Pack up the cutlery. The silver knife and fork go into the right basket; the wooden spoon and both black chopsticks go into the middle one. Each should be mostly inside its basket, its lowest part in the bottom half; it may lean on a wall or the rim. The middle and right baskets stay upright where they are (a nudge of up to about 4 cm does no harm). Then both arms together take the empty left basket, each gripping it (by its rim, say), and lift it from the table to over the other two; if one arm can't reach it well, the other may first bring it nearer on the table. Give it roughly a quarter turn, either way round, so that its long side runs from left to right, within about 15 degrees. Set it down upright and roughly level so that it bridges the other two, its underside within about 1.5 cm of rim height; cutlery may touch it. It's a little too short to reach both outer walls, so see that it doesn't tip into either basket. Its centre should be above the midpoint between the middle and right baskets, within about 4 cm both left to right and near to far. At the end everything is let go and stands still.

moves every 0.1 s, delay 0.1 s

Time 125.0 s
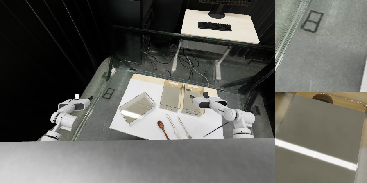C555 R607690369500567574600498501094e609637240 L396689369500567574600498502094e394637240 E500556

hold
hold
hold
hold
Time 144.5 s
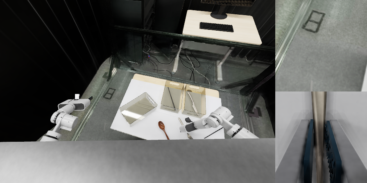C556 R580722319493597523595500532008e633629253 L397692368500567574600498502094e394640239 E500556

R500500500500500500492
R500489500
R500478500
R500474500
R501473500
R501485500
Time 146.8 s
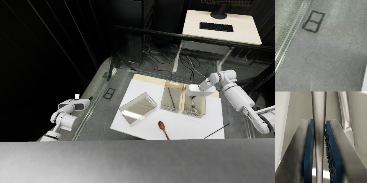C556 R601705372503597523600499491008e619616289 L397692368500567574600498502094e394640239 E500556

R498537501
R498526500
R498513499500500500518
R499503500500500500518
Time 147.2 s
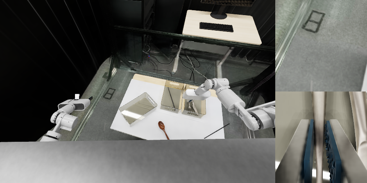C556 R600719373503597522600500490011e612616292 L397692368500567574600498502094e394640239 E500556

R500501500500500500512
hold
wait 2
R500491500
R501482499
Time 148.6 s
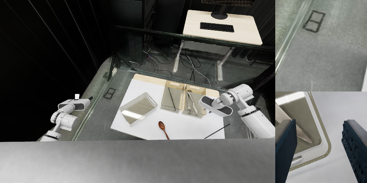C556 R620698338526593526576497435034e636626260 L397692368500567574600498502094e394640239 E500556

R533531438505527496500
R532544442504525496500
R519535462502515498500
R508521482500506499500
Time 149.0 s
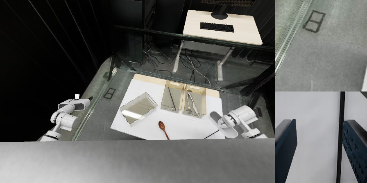C556 R633709316539590521548499412034e635631240 L397692368500567574600498502094e394640239 E500556

R502509495
R500503498
hold
hold
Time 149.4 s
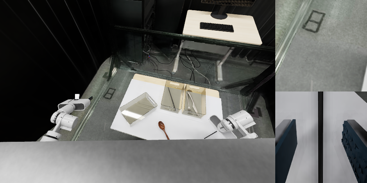C556 R635714311541589518544498410034e634632237 L397692368500567574600498502094e394640239 E500556

hold
R501506500501501500488
R501512499501501500488
R500515499500501500494
R500515499
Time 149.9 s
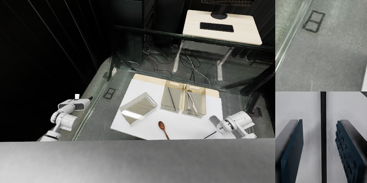C556 R636717312541589519542500409024e633632236 L397692368500567574600498502094e394640239 E500556

R500510499
R500505500
R499502500
hold
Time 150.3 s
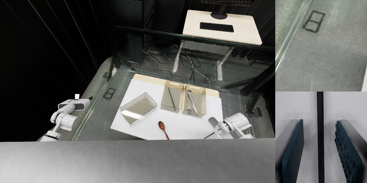C556 R636721311541589519542499409024e631633236 L397692368500567574600498502094e394640239 E500556

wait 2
R500501500
R501502500
R500502500
R500500500
hold
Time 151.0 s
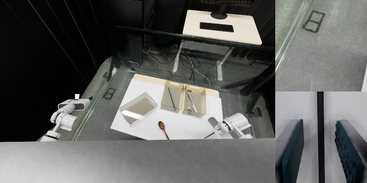C556 R635721311541589519542499409023e631633236 L397692368500567574600498502094e394640239 E500556

R500500500
R500499499
R500498499
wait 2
R500500500500500500477
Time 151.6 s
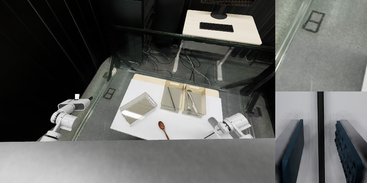C556 R635721311541589519542500409023e631633236 L397692368500567574600498502094e394640239 E500556

R500500500500500500477
R500489500500500500487
R500478500
R501474500
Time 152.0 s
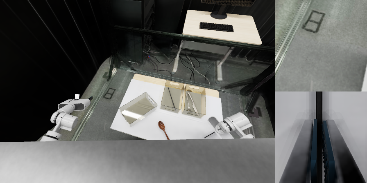C556 R635718311541589519542500409003e632632236 L397692368500567574600498502094e394640239 E500556

R501474500
R500485500
R500496500
hold
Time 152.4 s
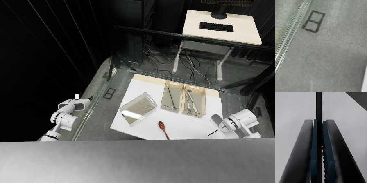C556 R635710311541589520542501409003e635631237 L397692368500567574600498502094e394640239 E500556

hold
R493495507500496500497
R486489514500493500497
R471477531500484500497
R457467547500477500497
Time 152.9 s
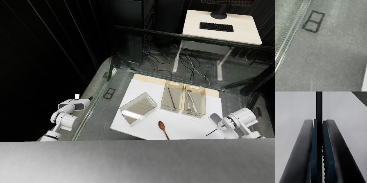C556 R631707315540589521550498413003e634631240 L397692368500567574600498502094e394640239 E500556

R452474553500475500497
R451484553501474500497
R450492553501474500497
R450497553500474500497e486493539
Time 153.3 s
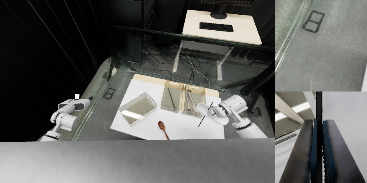C556 R611698336529589535579498439003e630630255 L397692368500567574600498502094e394640239 E500556

R450499553500474501497e485491539
R450498553501474501497
R450498553501475500497
R450498553500475500498
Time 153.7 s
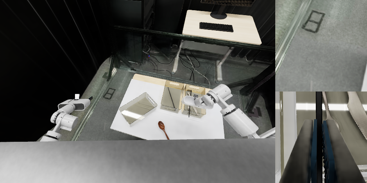C556 R590698358513589543596498474003e623627271 L397692368500567574600498502094e394640239 E500556

R452500550500476501498
R454501547501477501498
R471519529500486501498
R486535513500495501498
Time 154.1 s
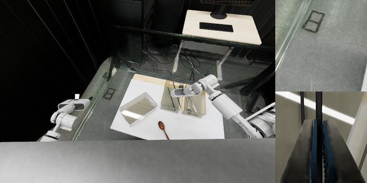C556 R571700378497589545600499508003e612621285 L397692368500567574600498502094e394640239 E500556

R496542503
R497540501
R499527500500500500518e483503499
R499514500500500500518
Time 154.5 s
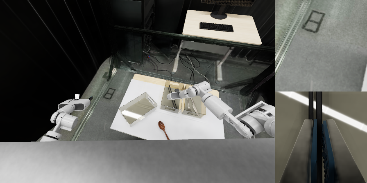C556 R569716379496590544599499511006e605621287 L397692368500567574600498502094e394640239 E500556

R499505500500500500511
hold
hold
hold
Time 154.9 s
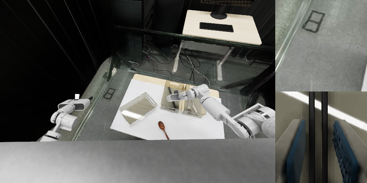C556 R569719379496590544599499511020e603622286 L397692368500567574600498502094e394640239 E500556

R499492498
R498483495
R492463473500497500521
R487447451499495500521
R486463436498494499512
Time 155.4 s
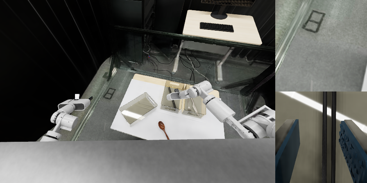C556 R565706373494589545599500513035e609624281 L397692368500567574600498502094e394640239 E500556

R484479433498493499500
R483502430497493499500
R482517431498493499500e505517457
R481527430498493500500e502517453
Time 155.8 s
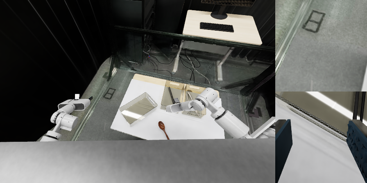C556 R558700345490590542597500523041e618629268 L397692368500567574600498502094e394640239 E500556

R480530430498493500500
R481529431498493500500
R481526431498493500500
R486516449498495499500
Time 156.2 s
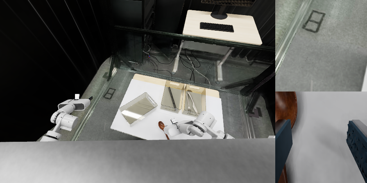C556 R551712315488592537594499533041e619635250 L397692368500567574600498502094e394640239 E500556

R490507466499497499500
R495502485
R498501495
hold
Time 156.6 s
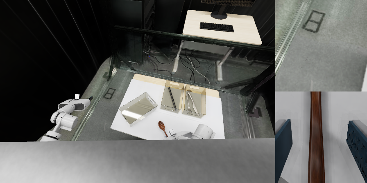C556 R547716302487593535593499537041e619636242 L397692368500567574600498502094e394640239 E500556

hold
hold
R500506500500500501488
R500511501500501501488
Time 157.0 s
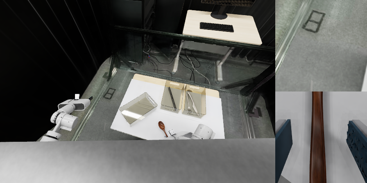C556 R547716302487593535593499537041e619636242 L397692368500567574600498502094e394640239 E500556

R500514501500501500494
R499515500
R499510500
R499504500
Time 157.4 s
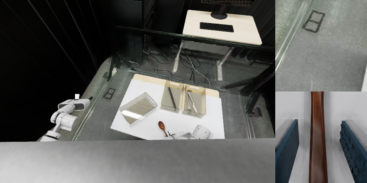C556 R547721303486592536593500536031e618636241 L397692368500567574600498502094e394640239 E500556

R499501500500500500469
R500501500500500500470
R500500500500500500480
R500500500500500500487
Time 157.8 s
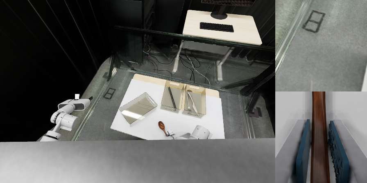C556 R546721303486592536593500536014e617636241 L397692368500567574600498502094e394640239 E500556

R500500500500500500487
R500500500500500500487
R500489500
R500477500
R500474500
R501474500e506497512
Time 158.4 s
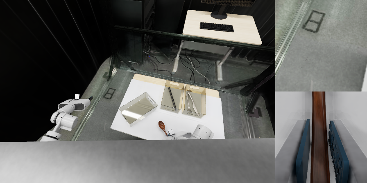C556 R546717303486592536593500536014e618636241 L397692368500567574600498502094e394640239 E500556

R500485500e505498510
R500496501
hold
hold
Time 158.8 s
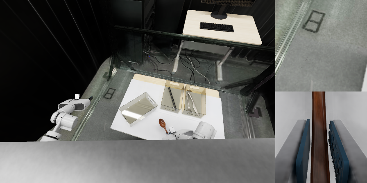C556 R546710304486592537593500536014e620635245 L397692368500567574600498502094e394640239 E500556

hold
R504495509500502500490
R508489518500504500490
R516476541500508500490
R523466559500511500490
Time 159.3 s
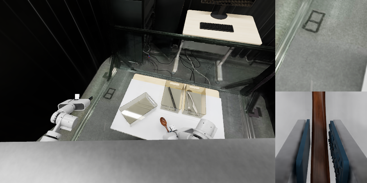C556 R549707308488592536595500532014e619635248 L397692368500567574600498502094e394640239 E500556

R525472567500512500490
R525484566500512500490
R526492567500513500490
R525497567500513500490
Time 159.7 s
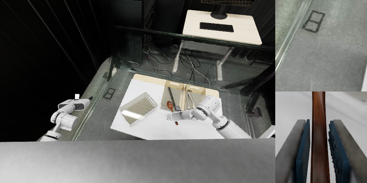C556 R560698336495593538599500514014e617631264 L397692368500567574600498502094e394640239 E500556

R525498567500512500490
R525498566501512500490
R522503561501512500490
R520509556500511500490
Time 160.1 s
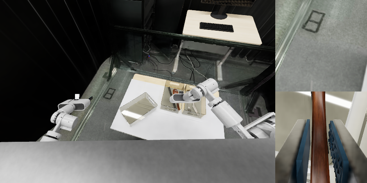C556 R571699363502593538600499495014e611626278 L397692368500567574600498502094e394640239 E500556

R511526535500506500490
R504542514
R500543502
R499534501
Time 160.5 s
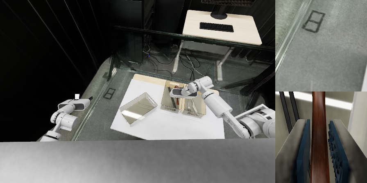C556 R575709376505592538599499488013e603622286 L397692368500567574600498502094e394640239 E500556

R499519500500500500518
R499507500500500500519
R499502501500500501513
hold
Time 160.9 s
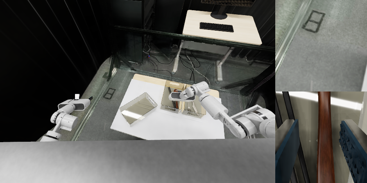C556 R575719375505593537599499488031e599622287 L397692368500567574600498502094e394640239 E500556

hold
hold
hold
R500491500 L510500499500504500500
R500482500 L520500497499508501500
